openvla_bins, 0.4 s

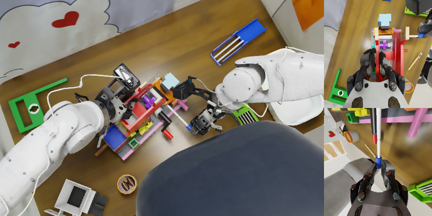R 98 67 926, -45 54 71, 59 -42 69, 13. L -88 -26 884, 48 -28 83, 69 71 -16, 8. Camera 1030, 0 -21 -98

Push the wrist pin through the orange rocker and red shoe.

128 128 128 128 128 128 0 128 128 128 128 128 128 0
